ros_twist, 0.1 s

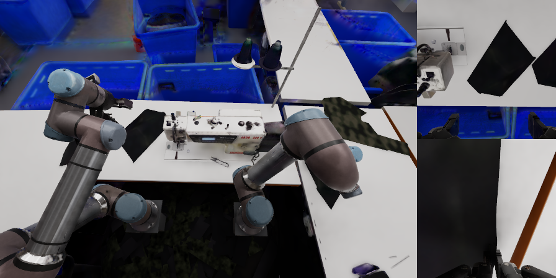R 357 -649 30, 38 21 -90, -22 97 14, 8. L 370 338 439, 49 -1 -87, 1 100 -1, 88. Camera -159 -49 1065, 52 0 -86, 2 -100 1

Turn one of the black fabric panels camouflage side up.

right_twist: {linear: {x: -0.124, y: 0.080, z: 0.170}, angular: {x: 0.07, y: -0.43, z: -0.25}}
right_gripper: {position: 0.000}
left_twist: {linear: {x: 0.000, y: 0.000, z: 0.000}, angular: {x: 0.00, y: 0.00, z: 0.00}}
left_gripper: {position: 0.088}
